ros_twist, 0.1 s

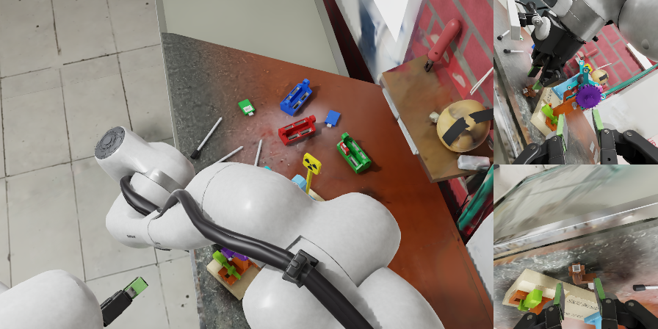R 550 29 63, -11 -38 -92, 97 -24 -2, 41. L 406 171 155, 50 -86 1, -38 -21 90, 36. Camera 2 62 1208, 50 -13 -86, -25 -97 0

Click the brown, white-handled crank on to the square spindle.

right_twist: {linear: {x: -0.002, y: -0.005, z: -0.029}, angular: {x: -0.05, y: -0.02, z: -0.07}}
right_gripper: {position: 0.042}
left_twist: {linear: {x: 0.000, y: 0.000, z: 0.000}, angular: {x: 0.00, y: 0.00, z: 0.00}}
left_gripper: {position: 0.037}
